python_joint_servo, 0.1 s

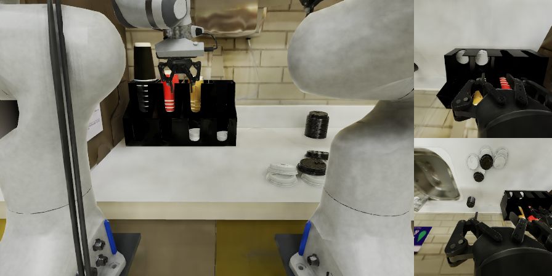R joints -4 -63 -7 -160 -3 127 -10, 354 -284 396, 50 2 -87, -2 100 0, 88. L joints 0 1 -14 -134 6 151 -21, 557 95 202, 27 -1 -96, -1 100 -2, 63. Camera -324 -5 340, 94 1 -34, 1 -100 0
right.servo_j([-0.063, -1.092, -0.130, -2.789, -0.046, 2.222, -0.174])
right.gripper.move(0.088)
left.servo_j([-0.005, 0.015, -0.253, -2.336, 0.102, 2.629, -0.372])
left.gripper.move(0.063)

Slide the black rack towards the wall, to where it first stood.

left.servo_j([-0.023, -0.239, -0.265, -2.547, 0.053, 2.660, -0.356])
left.gripper.move(0.082)
